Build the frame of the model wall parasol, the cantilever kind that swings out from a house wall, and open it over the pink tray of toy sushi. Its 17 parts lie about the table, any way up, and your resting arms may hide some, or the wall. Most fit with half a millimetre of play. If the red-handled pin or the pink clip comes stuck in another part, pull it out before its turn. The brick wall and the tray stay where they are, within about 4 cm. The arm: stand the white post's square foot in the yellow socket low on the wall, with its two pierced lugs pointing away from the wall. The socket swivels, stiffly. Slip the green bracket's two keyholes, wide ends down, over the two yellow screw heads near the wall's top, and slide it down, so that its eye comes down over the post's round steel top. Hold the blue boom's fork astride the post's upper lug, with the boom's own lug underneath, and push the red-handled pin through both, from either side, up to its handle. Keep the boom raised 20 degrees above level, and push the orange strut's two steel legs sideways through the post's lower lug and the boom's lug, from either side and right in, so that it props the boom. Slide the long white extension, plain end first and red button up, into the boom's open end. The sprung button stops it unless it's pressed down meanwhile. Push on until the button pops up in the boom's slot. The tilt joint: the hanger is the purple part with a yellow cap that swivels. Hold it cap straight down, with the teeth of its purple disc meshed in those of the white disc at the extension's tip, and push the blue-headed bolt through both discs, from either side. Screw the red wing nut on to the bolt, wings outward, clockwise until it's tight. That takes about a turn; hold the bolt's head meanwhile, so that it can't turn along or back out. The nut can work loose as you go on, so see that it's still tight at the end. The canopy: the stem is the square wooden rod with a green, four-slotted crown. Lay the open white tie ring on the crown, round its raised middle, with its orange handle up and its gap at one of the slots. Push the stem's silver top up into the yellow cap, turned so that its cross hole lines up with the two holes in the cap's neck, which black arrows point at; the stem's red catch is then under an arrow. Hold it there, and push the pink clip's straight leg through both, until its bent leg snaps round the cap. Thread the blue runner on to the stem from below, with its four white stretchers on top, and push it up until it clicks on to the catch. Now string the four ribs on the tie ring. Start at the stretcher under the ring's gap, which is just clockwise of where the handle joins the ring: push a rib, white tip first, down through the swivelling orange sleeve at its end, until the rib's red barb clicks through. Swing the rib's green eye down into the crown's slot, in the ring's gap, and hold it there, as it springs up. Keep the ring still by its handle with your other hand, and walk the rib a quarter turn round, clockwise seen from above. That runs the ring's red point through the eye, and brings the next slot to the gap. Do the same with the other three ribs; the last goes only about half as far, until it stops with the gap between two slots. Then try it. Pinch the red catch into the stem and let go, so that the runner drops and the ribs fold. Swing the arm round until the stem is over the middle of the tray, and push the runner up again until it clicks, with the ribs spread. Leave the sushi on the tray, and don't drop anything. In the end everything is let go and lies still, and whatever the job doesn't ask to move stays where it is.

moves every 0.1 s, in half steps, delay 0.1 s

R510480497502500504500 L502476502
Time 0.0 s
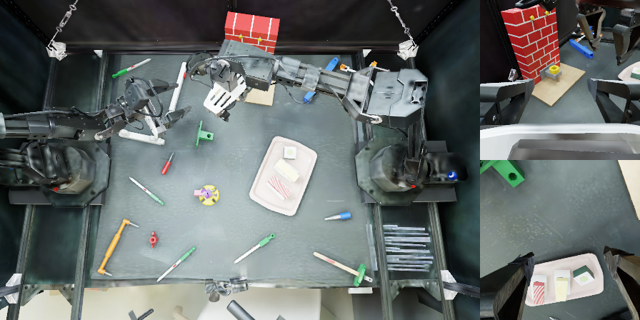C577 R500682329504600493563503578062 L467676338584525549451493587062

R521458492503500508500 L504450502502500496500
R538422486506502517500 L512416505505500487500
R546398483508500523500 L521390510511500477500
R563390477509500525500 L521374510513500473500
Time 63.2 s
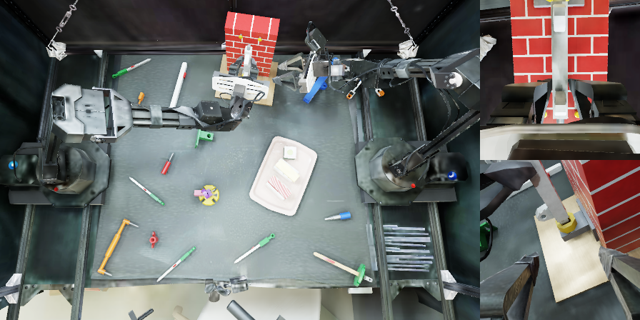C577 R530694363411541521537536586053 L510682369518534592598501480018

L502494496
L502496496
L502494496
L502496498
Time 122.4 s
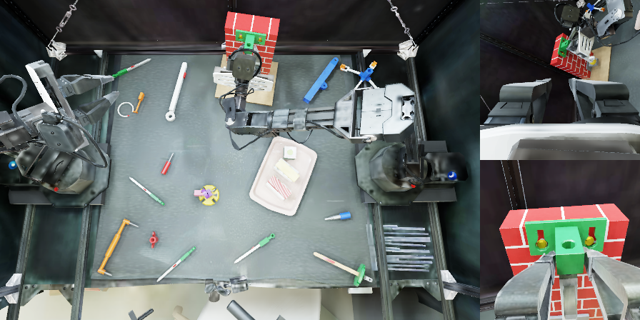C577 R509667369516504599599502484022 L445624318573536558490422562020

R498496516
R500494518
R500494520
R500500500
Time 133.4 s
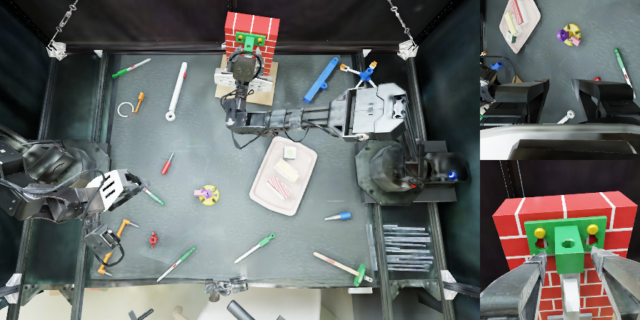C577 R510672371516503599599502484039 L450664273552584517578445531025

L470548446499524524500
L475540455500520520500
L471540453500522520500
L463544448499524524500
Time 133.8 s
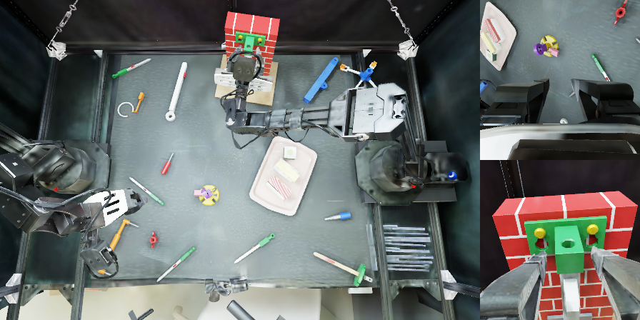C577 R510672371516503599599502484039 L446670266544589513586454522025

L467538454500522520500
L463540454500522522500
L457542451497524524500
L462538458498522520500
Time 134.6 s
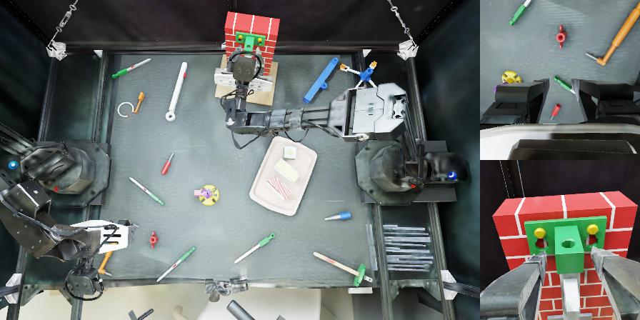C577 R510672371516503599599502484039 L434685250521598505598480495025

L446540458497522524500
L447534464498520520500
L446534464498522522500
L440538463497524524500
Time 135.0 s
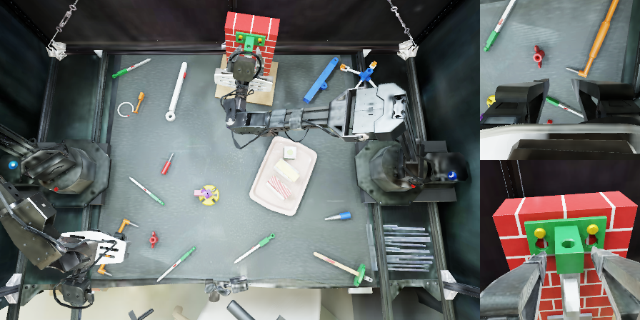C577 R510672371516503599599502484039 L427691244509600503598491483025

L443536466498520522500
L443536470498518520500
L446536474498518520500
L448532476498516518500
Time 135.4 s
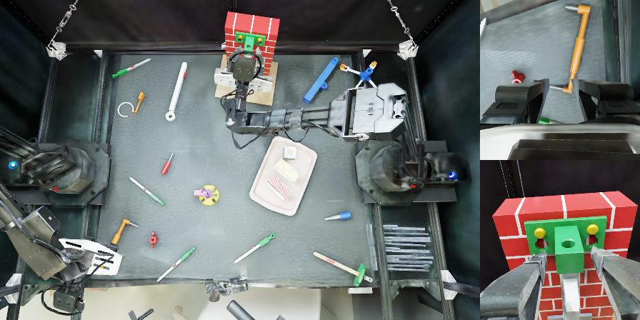C577 R510672371516503599599502484039 L418698238497600503596503472025

L456526481499514514500
L467524488497510510500
L477524493497506506500
L482522496
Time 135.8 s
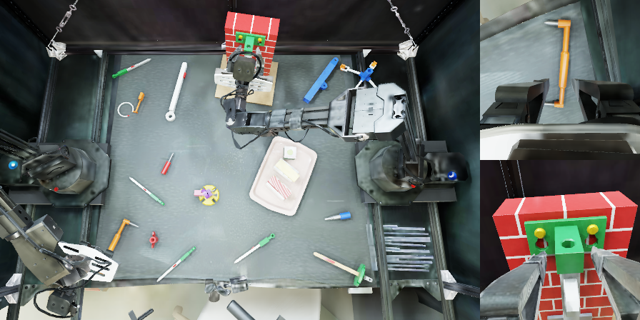C577 R510672371516503599599502484039 L414703236492600503594508466025

L482518496
L484516496498504504500
L484516498
L484516498
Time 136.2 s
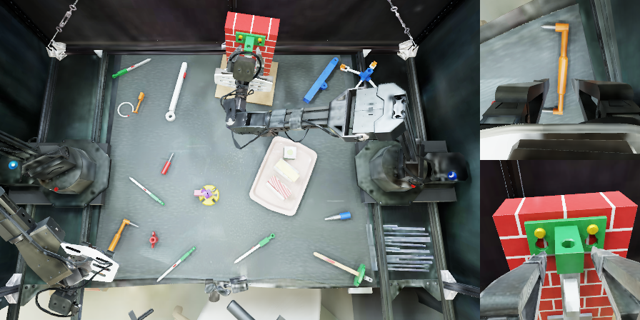C577 R510672371516503599599502484039 L413706235491600503593509465025

L484512498500504502500
L486506499
L490502499
L492500499
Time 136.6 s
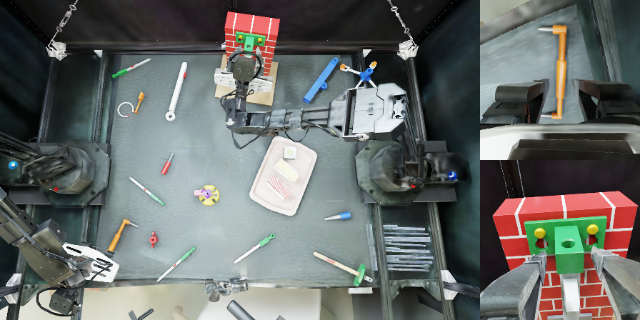C577 R510672371516503599599502484039 L412708235491600503593510464025

L492500501
L492496499
L490498501
L492498499
L492498499
L492498499
L492498501
L494498499
L492498501
L494498499
L492498499
L494496499
L492498499
L492498499
L492498499
L494496499
L494498499
L494496501
L496496500
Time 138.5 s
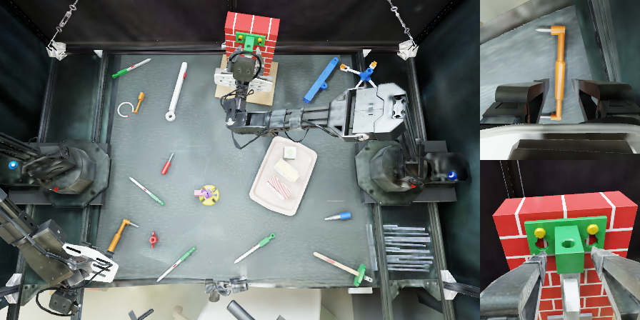C577 R510672371516503599599502484039 L411709235490599504593510464025

L496496500
L496496500
L496496500
L494502499
L492506499
L492512499498502502500
L492510501
L492510501
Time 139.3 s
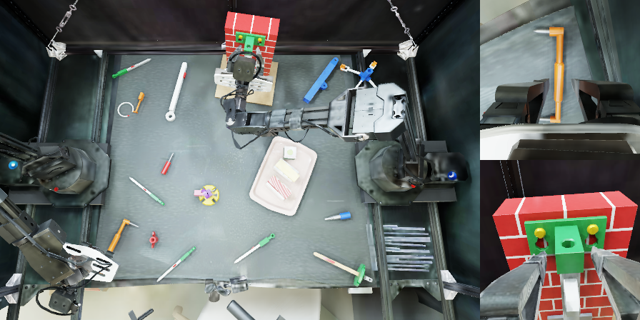C577 R510672371516503599599502484039 L410710235490599503593510463025

L492512501498502502500
L492512501
L492514501
L490514499500504500500
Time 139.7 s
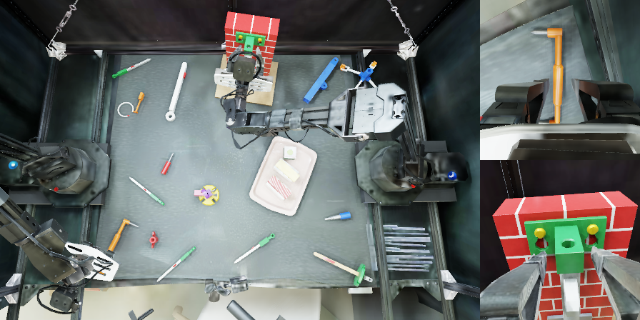C577 R510672371516503599599502484039 L410712235490599502592510463025

L490514501
L492514501
L494514501
L496518504
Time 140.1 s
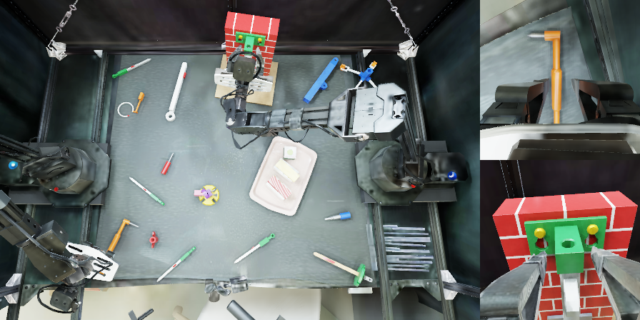C577 R510672371516503599599502484039 L409714235490600502592510462025

L496518502
L496518502
L496516502
L496510502
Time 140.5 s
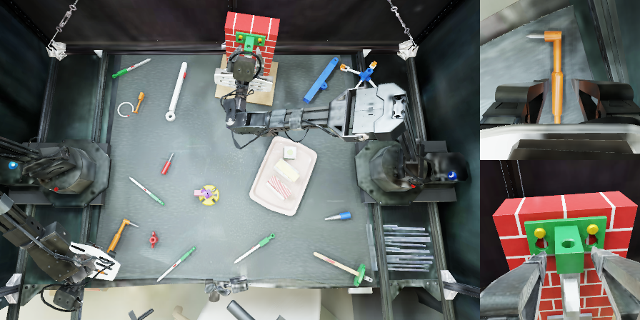C577 R510672371516503599599502484039 L409717235491600502592510462025

L496506502
L496502502500502502474
L494502503500502502474
L496500502500500502487
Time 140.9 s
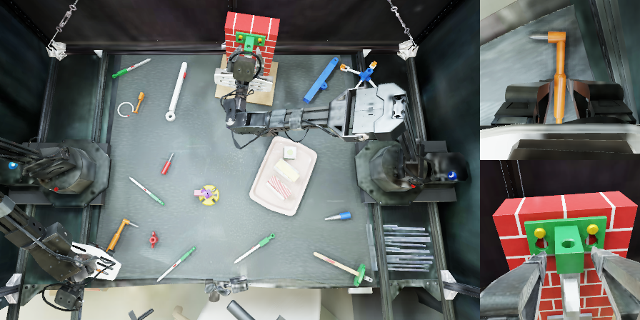C577 R510672371516503599599502484039 L409718235490600502592510461013

L496500502500500502487
L496500504500500502487
L496500502
L496500504
L496500504
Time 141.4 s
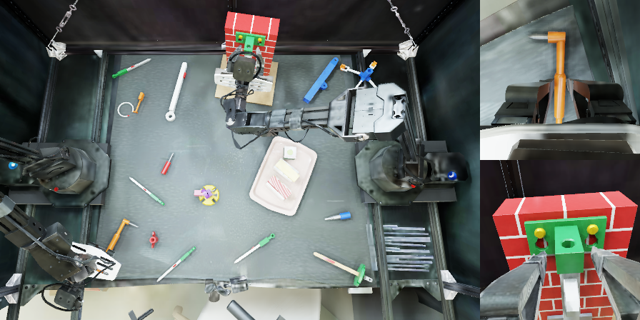C577 R510672371516503599599502484039 L409718235490599502591510461013

L498500504
L496500504
hold
L498500504
L498500504
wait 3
L496500502
L500500500
L500500500500500500490
hold
hold
R495500475 L500478500
R490500447 L502454498
R484504424496498498500 L502430502
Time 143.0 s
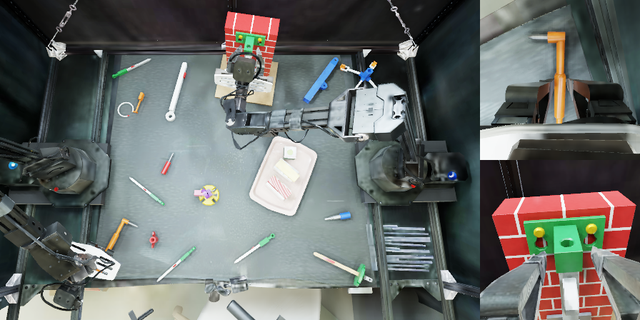C577 R509672368517503599599502483039 L408716236489599503591512460013

R479508411494494497500 L502416502
R487508434494496497500 L502434502
R492520463486494497500 L491454525498494500490
R496536485477490491500 L481470546498490500490
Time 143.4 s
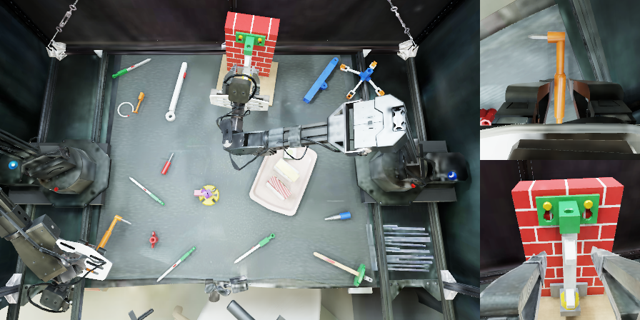C577 R506674356513506599599499487039 L407705238489599503591511460013

R497534494477488491500 L478478554498490500490
R495538491473484491500 L484488539499478506490
R493546487467482490500 L489494523501464510490
R492552481463478492500 L495496513502456514490
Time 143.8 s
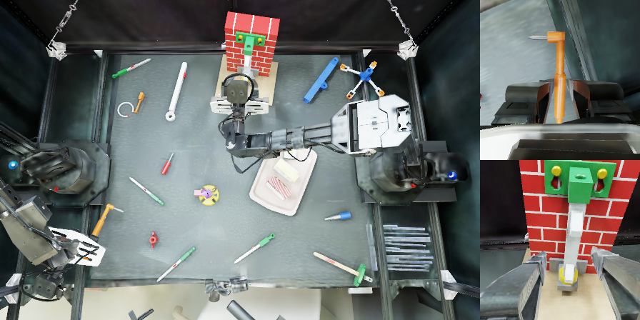C577 R505683354505523597599490497039 L404703245486599501595514471013

R492554477463476492500 L497496508502454514490
R491552471462476494500 L498496502502454514490
R493552467462476494500 L498496500502456514490
R494552463462474496500 L500494496502456516490
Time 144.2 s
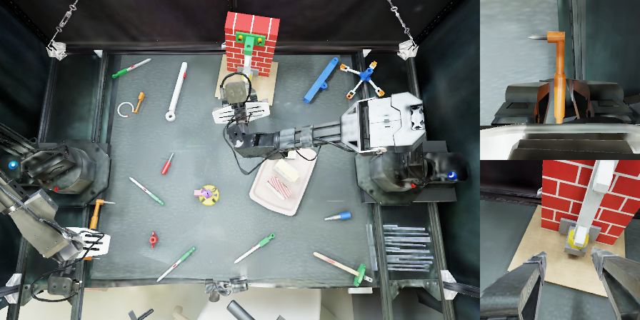C577 R503692350494542591598486513039 L403702246479598498598521494013

R494550461462474498500 L503494494502454516490
R495544455464474500500 L507492491502454516490
R495542451464474500500 L507490487502454516490
R494538445463474504500 L512488483500456516490
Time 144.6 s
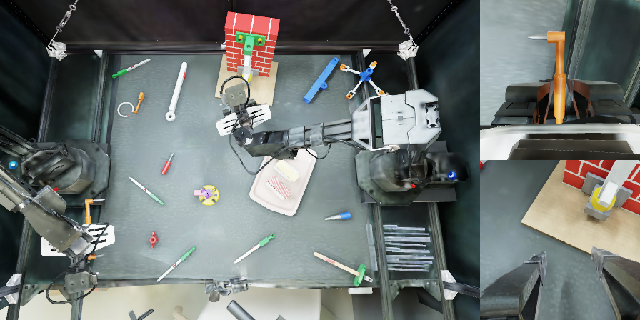C577 R501703341480563575593489535039 L402702246470595492592531524013

R494534441463474506500 L514488483500456516490
R492526439465472508500 L516486482500456516490
R493522435465472510500 L516484480502456516490
R493516433464472512500 L518484480502456516490
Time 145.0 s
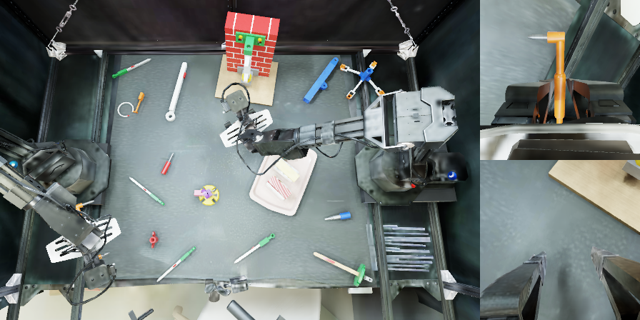C577 R500709330467576555586500551039 L403700244463592485579540547013

R491510431466472515500 L518482478500456516490
R491500431468474519500 L522484480500456518490
R491496431468474521500 L524482478500456518490
R489484430469474525500 L526482479500458518490
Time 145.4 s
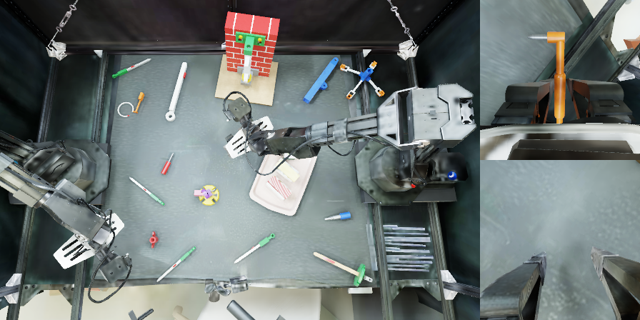C577 R498710318452581532574519564039 L405699241458587476559547566013

R489478432471476527500 L526482479500458518490
R490468439473478531500 L528480479500458520490
R490460441474478533500 L532478479500458520490
R491454449476480536500 L534478480498458520490
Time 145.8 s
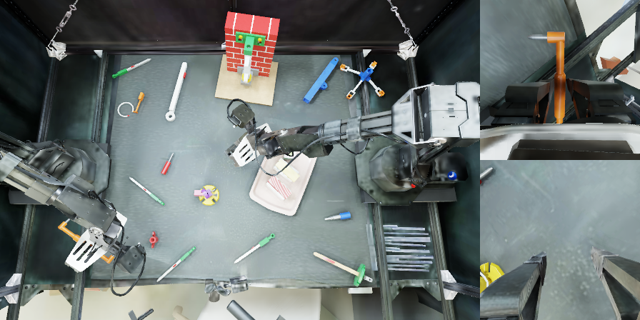C577 R496706307435575511559541569039 L408696238455583466534551579013

R493448455478480538500 L534480482498458520490
R494440463479484542500 L538478480498458522490
R497436472481488542500 L540476480498458522490
R500428482485492545500 L542476482498458522490
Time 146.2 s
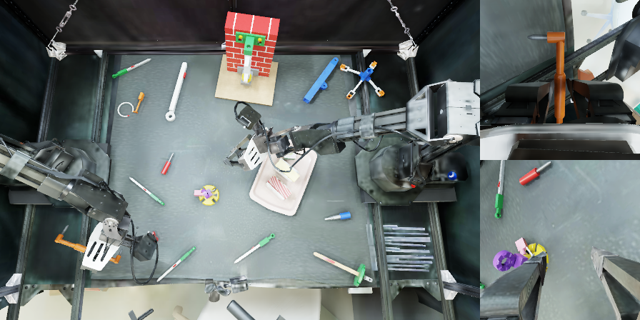C577 R495697299419559495539560570039 L413693235455576454506554584013

R503426490487494545500 L544476485498460522490
R508426499489496545500 L544476487498462520490
R510434505492498539500 L539476488496468518490
R509446509494500534500 L535480490496472516490
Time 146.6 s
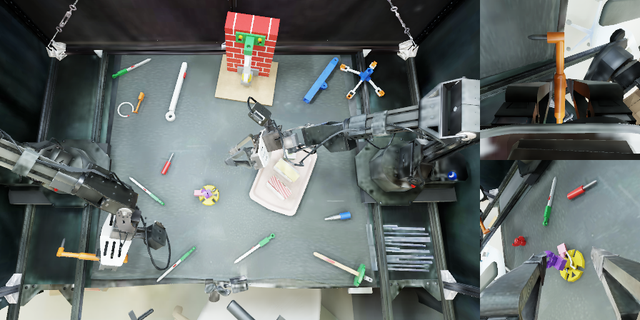C577 R495687297409539488521571567039 L418691234456571445483553583013

R509456511497502526500 L531482493497478514490
R511466513496502522500 L527484495497482510490
R509472513498502516500 L523486496497486508490
R508478515499504514500 L521488496497488506490
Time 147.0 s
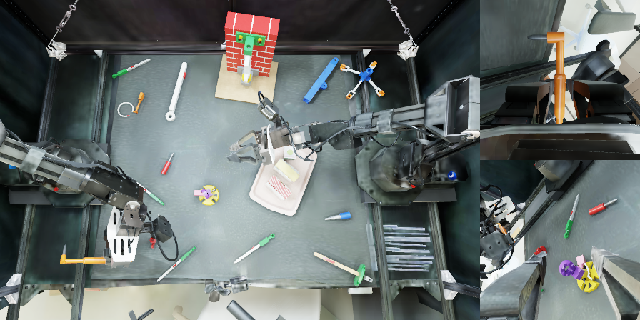C577 R496679298404524487509574566039 L422689233458567439468552579013

R509480511499502512500 L519488496498490504490
R507484509497502512500 L521486496498490504490
R507482511499504512500 L519488496498490504490
R507482509499504512500 L519488496498490504490
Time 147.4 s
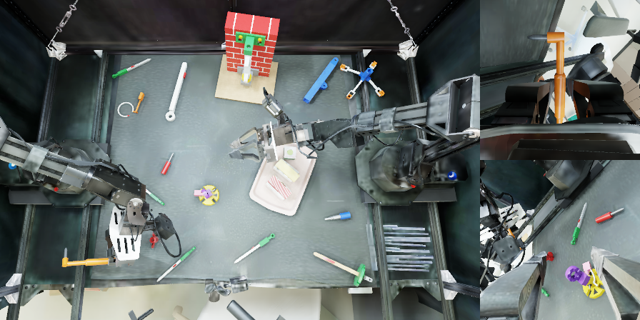C577 R497676299403518487505575566039 L423688232459565436462551577013

R505490509499504508500 L516490498498492502490
R503496508 L512492499
R503498506 L510492497
R503500506 L510492497
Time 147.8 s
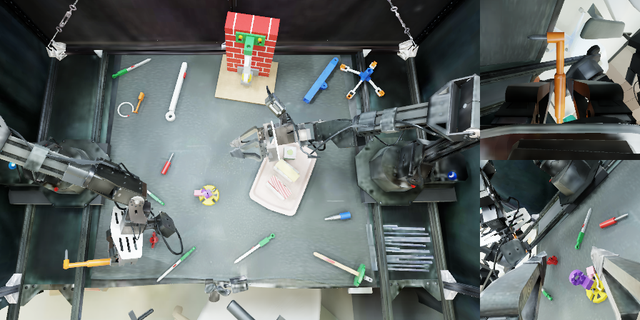C577 R497674299402515487503575566039 L424688232460565435460551576013

R503500506 L510492497
R501500508 L510494499
R501500506 L510492499
R501500506 L510492499
R501500508 L510492497
R503500508 L510492499
R501500506 L510492499
R501500506 L510492499
R504502504 L510492499
R503502506 L510494499
R501500506 L510492499
R501502506 L506494499
R501500506 L506494499
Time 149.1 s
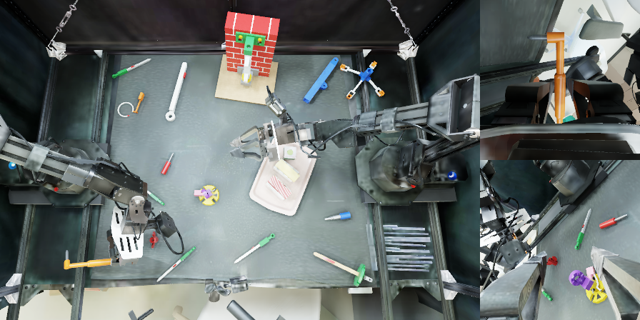C577 R497674299402515487503575566039 L425687232460565435459551576013

R501502506 L504496498
R501500506 L504494498
R503500506 L506494499
R504502502 L504496498
L506496499
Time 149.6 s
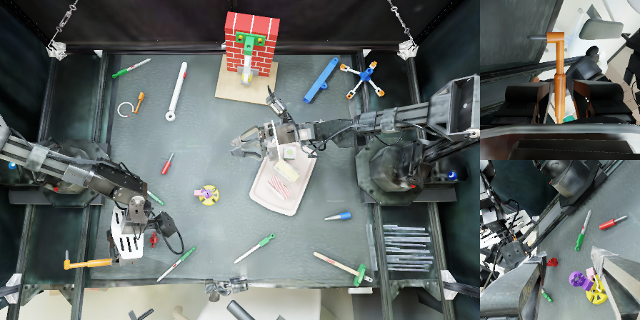C577 R498674300402514488503575566039 L425687232460565435459551576013

L506494499
L506494499
L504496498
R511476513500502516500 L522488498497486508490
R522446524503502532500 L540480498494472517490
R518454522501502526500 L536482500495476513490
R525454529501504528500 L536482500494476515490
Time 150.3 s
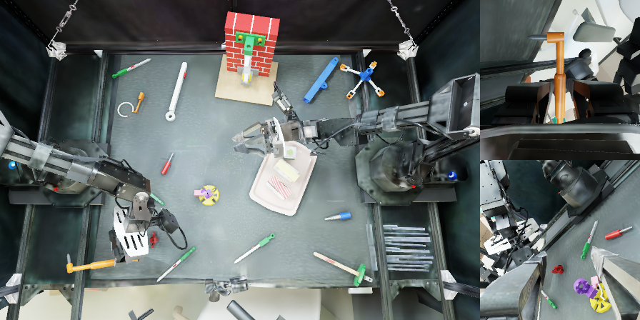C577 R500668303401502490495575566039 L429686232463561430448549570013

R533448532503506532500 L540478498494474519490
R529458529503506526500 L536482500494478515490
R535458534503506528500 L538480502494476515490
R540454536505506531500 L544478503494474519490
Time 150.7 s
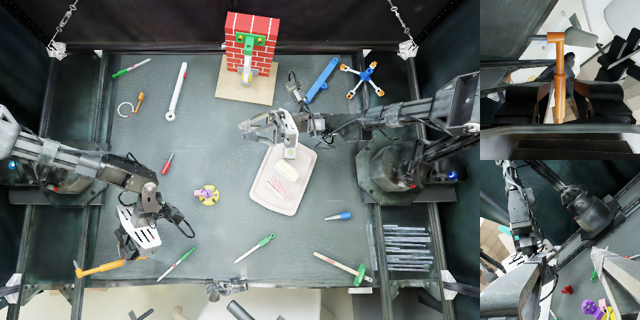C577 R505661308401485492484572568039 L434683232467556424434544561013

R535464534505506527500 L540480504494476515490
R538466536505506527500 L542478506492476515490
R545466533503506528500 L546476507492474519490
R541472531503506525500 L541478508492476517490
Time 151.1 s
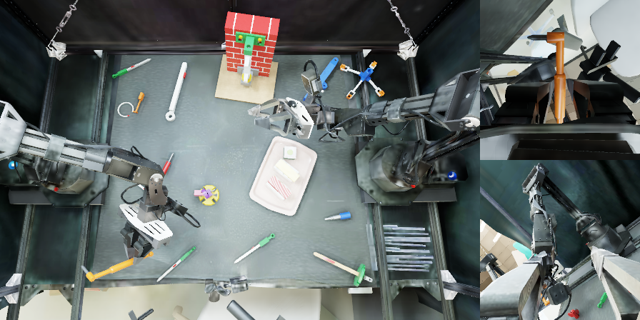C577 R512651315406466496473565571039 L440680233473550417421538548013

R537472534503508525500 L547478511490474517490
R533470534503508526500 L553472514488470521490
R497484528499506514500 L564470521487466525490
R462498518494502501500 L566468523485466527490
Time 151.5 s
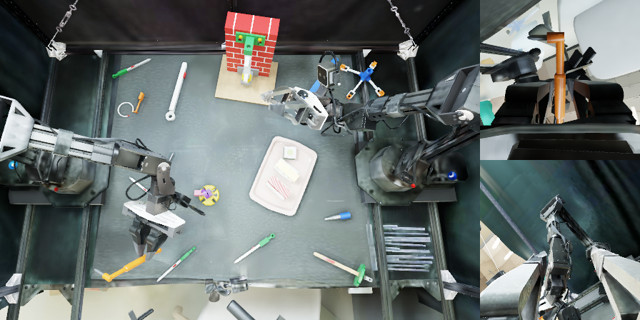C577 R517645321412452500468559574039 L449677235482542411409528531013

R459504506496500496500 L567468529483466526490
R474506497 L567466531483466526490
R488508499 L567466535481466526490
R490506501 L566466539481466526490
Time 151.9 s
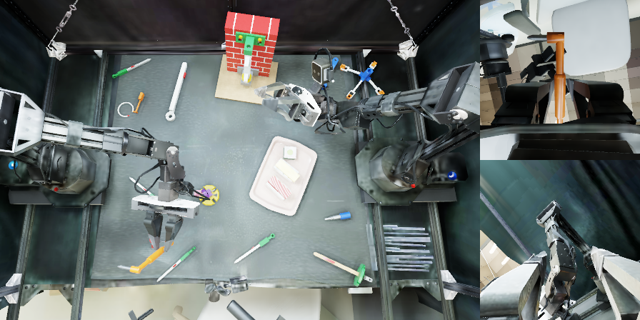C577 R513645322412453501469560574039 L460672240495532405401514510013

R492506499 L566466545479468526490
R492506499 L567464549479468524490
R492506499 L567466555477468524490
R492506499 L564464557475468524490
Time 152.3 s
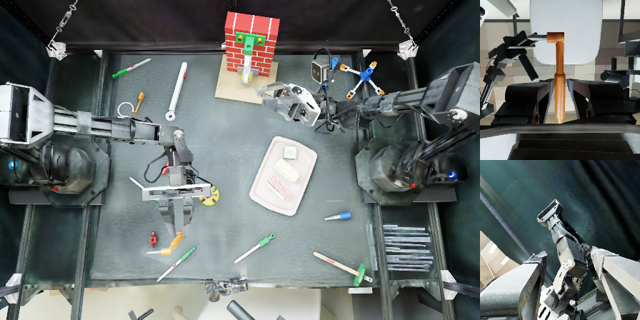C577 R513645322412453501469560574039 L471668248510521403401497489013

R492504499 L542474539482480516490
R492504497 L540472540482480514490
R492506499 L545470549480478518490
R492506497 L538474544483482512490
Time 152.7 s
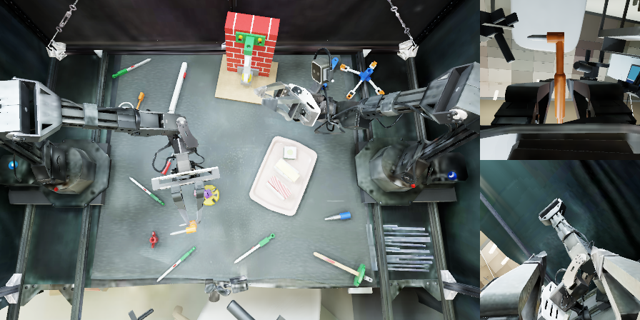C577 R513645322412453501469560574039 L478664255521513403404483477013

R492506499 L539474552483480512490
R492506497 L540470555478480516490
R492506499 L535472548481482512490
R492506499 L536472558481480512490
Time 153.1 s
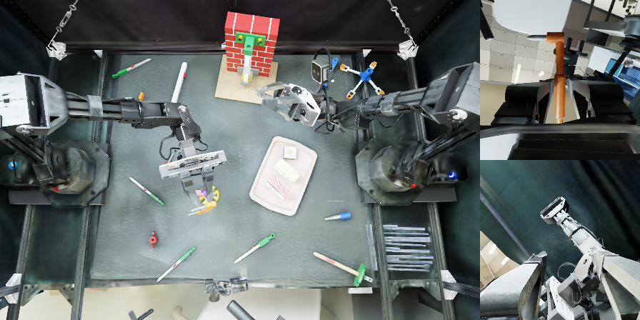C577 R513645322412453501469560574039 L485661264532505405410472468013

R492506497 L538470562476480514490
R494504497 L532474556479482512490
R496502496 L532474562479482512490
R496502498 L531470568477482512490
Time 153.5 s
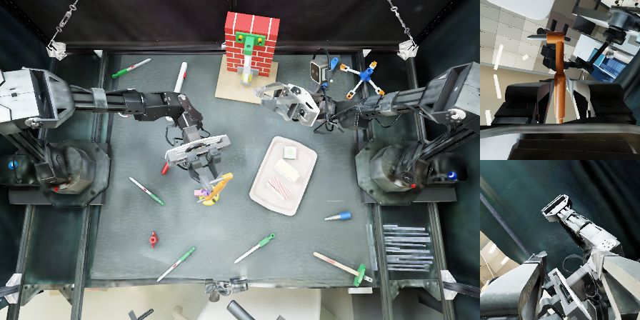C577 R512646322411454501469560574039 L491659273542498409416460462013

L527472563477482510490
L525474569477482510490
R498504498 L526470573475482509490
R498504498 L525470571475484507490
